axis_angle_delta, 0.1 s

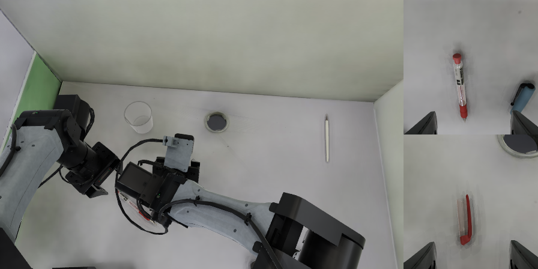R 272 17 62, 66 -14 -74, -20 -98 1, 52. L 230 182 81, -17 -24 -96, 74 -67 4, 52. Camera 63 -19 765, 37 -2 -93, -7 -100 0

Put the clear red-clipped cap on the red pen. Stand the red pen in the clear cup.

right position: 0.5 0.1 0.3; rotation: -0.28 -0.86 -0.43 2.4; gripper: 5.2
left position: -0.9 0.2 0.1; rotation: 0.23 0.84 0.49 3.1; gripper: 5.1
